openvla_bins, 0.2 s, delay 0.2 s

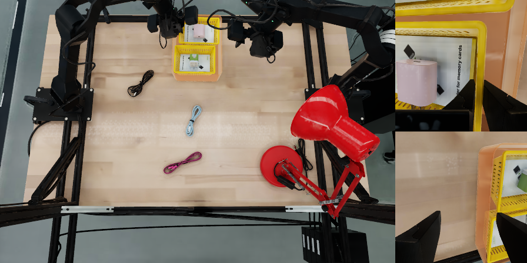R 157 -289 892, -34 20 92, -94 -10 -33, 50. L -66 -384 1001, 33 21 92, -94 5 32, 6. Camera 953, 1 -22 -97

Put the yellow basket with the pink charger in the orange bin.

128 128 128 128 128 128 159 128 128 128 128 128 128 67
